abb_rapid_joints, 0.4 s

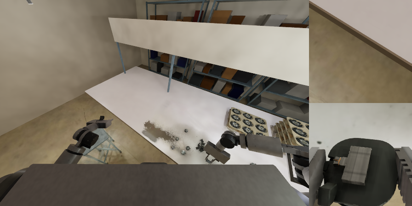R joints 137 -44 -8 87 80 -57 -94, 227 -442 99, -30 16 -94, -68 -72 9, 33. L joints -81 -89 110 -111 19 55 -23, 509 421 246, 76 -1 -66, -1 -100 1, 78. Torso joints 168. Base. Camera 80 -1 918, 69 0 -72, 0 -100 1
T_ROB_R: MoveAbsJ [137.1,-43.9,-7.9,87.2,79.5,-57.2,-94.3], vmax, fine, tool0;
T_ROB_R: g_MoveTo 32.7;
T_ROB_L: MoveAbsJ [-80.6,-88.6,110.2,-111.0,19.1,55.4,-22.9], vmax, fine, tool0;
T_ROB_L: g_MoveTo 78.0;
Set_torso [168.3];
Set_base [0.0,0.0,0.0];

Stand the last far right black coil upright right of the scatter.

T_ROB_R: MoveAbsJ [137.3,-36.7,-7.1,102.4,66.7,-64.6,-71.3], vmax, fine, tool0;
T_ROB_R: g_MoveTo 0.0;
T_ROB_L: g_MoveTo 76.7;
Set_base [0.0,0.0,-0.1];
